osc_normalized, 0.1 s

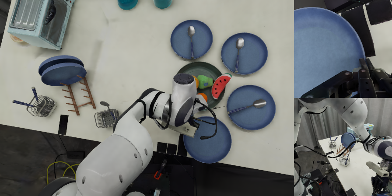R 372 -254 50, -55 -4 -84, 35 90 -27, 4. Camera 421 -205 926, 13 15 -98, -2 -99 -15

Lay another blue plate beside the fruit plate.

[0.001, 0.001, -0.018, 0.000, 0.000, 0.000, 1.00]
